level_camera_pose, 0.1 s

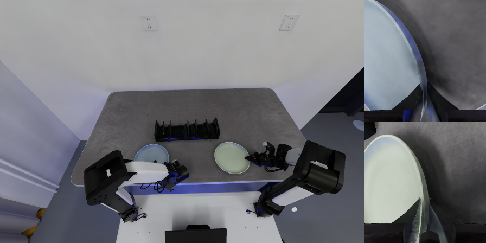R 356 781 373, -59 67 45, 74 67 -3, 7. L -132 778 289, -36 80 48, 46 60 -66, 4. Camera 799, -1 77 64, 100 2 0
R589695343441567545574567497007 L467695322464580548546560434004

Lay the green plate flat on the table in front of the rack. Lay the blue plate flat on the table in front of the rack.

R588695343439566545573569498000 L466694322463579549545561435000
